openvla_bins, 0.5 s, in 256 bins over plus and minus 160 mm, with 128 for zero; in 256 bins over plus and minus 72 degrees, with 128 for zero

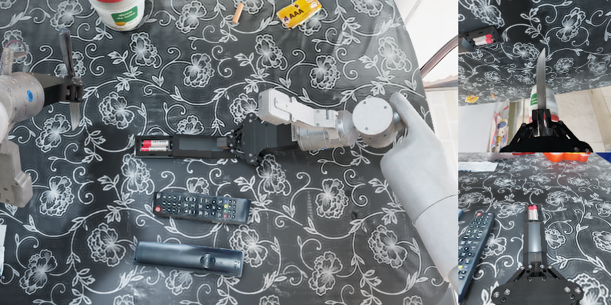R -8 -16 895, -92 11 37, -1 -96 27, 0. L -235 -103 760, 13 -25 96, -97 -21 7, 11. Camera 878, 3 -29 -96

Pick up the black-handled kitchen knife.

128 128 128 128 128 128 0 102 119 140 101 108 47 0
